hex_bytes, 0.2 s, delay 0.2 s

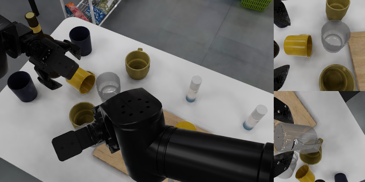R -88 703 292, -24 92 32, -41 -39 82, 66. L -208 741 503, 26 94 23, -55 34 -77, 92. Camera 837, 0 86 51, 100 0 0

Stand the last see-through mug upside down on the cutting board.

7C37D780D84B7C7633B9E800800800800800800009
